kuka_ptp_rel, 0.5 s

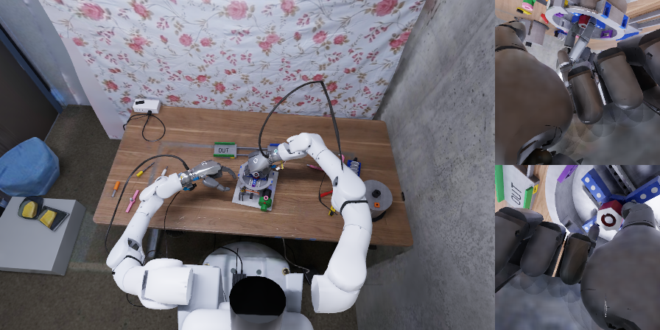R joints 20 -27 -87 -57 -70 59 -19, 555 -9 88, 26 -2 -96, -12 -99 -1, 38, tips -61 -140 230, -58 -188 232, -21 -142 134, -1 -145 130, 17 -145 120. L joints 44 45 22 -79 4 -49 -22, 468 102 157, -15 -66 -74, 90 -40 17, 46, tips -81 140 217, -80 198 217, -35 150 115, -15 151 116, 7 157 113. Camera -93 26 1264, 51 0 -86, 5 -100 2

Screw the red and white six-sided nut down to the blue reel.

R: PTP_REL {A1 3.11, A2 6.81, A3 -5.28, A4 9.77, A5 -11.89, A6 1.15, A7 -17.72}
R: GRIP(0.0)
R: SET_thumb({thumb_x 3.7, thumb_y -6.6, thumb_z -1.5})
R: SET_index({index_x 2.2, index_y 6.5, index_z -1.2})
L: GRIP(47.8)
